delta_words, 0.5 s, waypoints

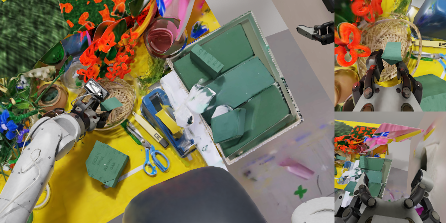R 355 898 416, -48 55 68, 81 -3 59, 121. L -195 1231 255, 42 77 49, 77 0 -64, 30. Camera 1281, 0 98 19, 100 0 0

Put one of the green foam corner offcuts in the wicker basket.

R right 0 tipaway 0 L left 16 up 40 near 21 tipaway 0 open 13
